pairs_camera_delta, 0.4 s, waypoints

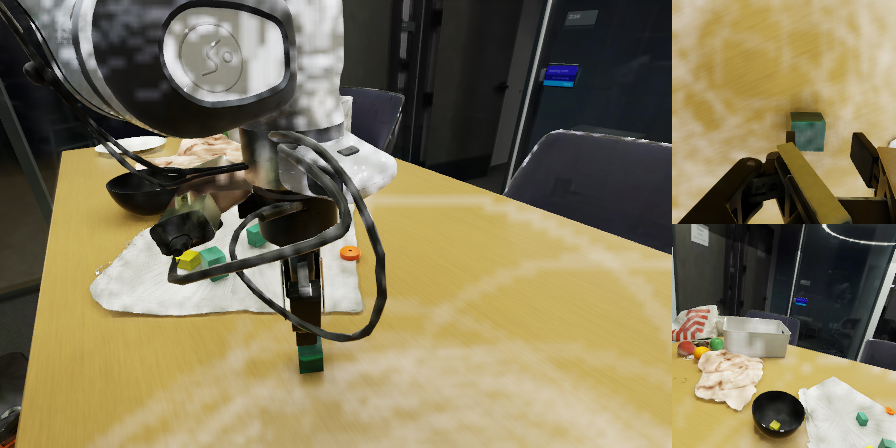R -35 108 394, 0 89 46, -15 -46 88, 45. Camera 334, -1 -89 -46

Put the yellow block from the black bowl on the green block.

position x=-39 y=-65 z=+8 rotation rx=-0.5 ry=+0.5 rz=-0.3
